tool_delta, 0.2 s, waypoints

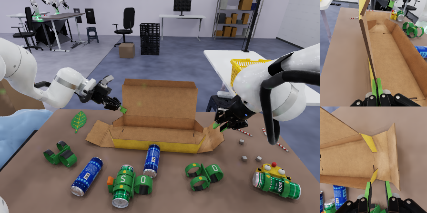R 246 459 569, -38 87 31, 90 43 -11, 30. L -173 499 741, 86 45 -23, -11 -27 -96, 4. Camera 595, 1 54 84, 100 -1 0

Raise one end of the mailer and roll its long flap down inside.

R527555495512504501499 L500500500500500500496
